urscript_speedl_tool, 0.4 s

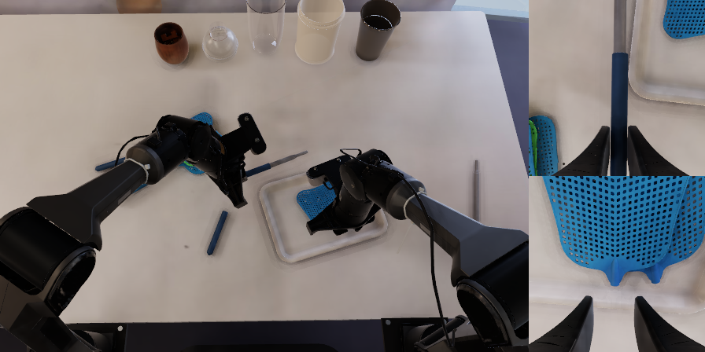R 157 800 222, 3 100 -8, 92 1 39, 28. L -47 773 314, 31 94 11, 39 -2 -92, 13. Camera 858, 0 93 38, 100 0 0

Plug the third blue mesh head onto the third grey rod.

speedl(in_tool([0.007, 0.002, 0.077, -0.02, -0.25, 0.02]), a=5) # right
rq_move(180) # right
speedl(in_tool([0.000, 0.000, 0.000, 0.00, 0.00, 0.00]), a=5) # left
rq_move(255) # left
